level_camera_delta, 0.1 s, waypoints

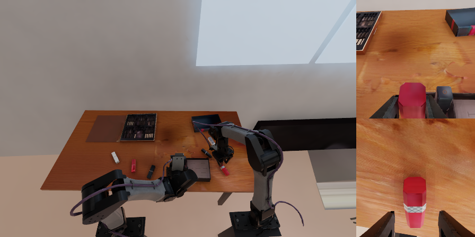R 255 839 405, 15 94 -30, 89 0 45, 36. L -6 750 376, -1 36 93, 100 2 0, 21. Camera 884, 0 75 67, 100 0 0

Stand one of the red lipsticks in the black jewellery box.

R499524501499500500501 L512533517502501499479
